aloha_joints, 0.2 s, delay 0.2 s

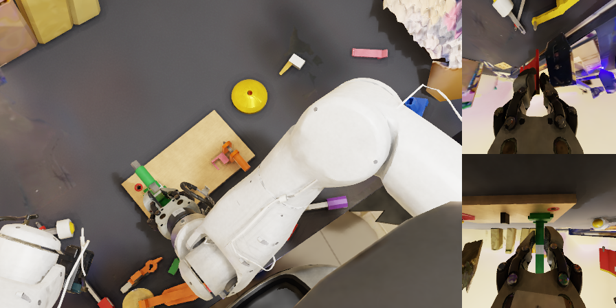R joints 9 -102 -49 -90 -82 -42 51, 433 59 50, 71 8 -70, -11 99 0, 17. L joints -49 -66 72 -108 66 -34 -22, 466 321 176, 38 32 -87, -64 77 0, 6. Camera 208 46 1001, 22 -15 -96, -56 -83 0
[-0.853, -1.148, 1.265, -1.890, 1.149, -0.602, -0.390, 0.05, 0.163, -1.781, -0.863, -1.565, -1.426, -0.724, 0.894, 0.14]

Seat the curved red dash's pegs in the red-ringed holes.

[-0.853, -1.148, 1.265, -1.890, 1.149, -0.602, -0.390, 0.00, 0.164, -1.781, -0.863, -1.565, -1.425, -0.725, 0.894, 0.24]
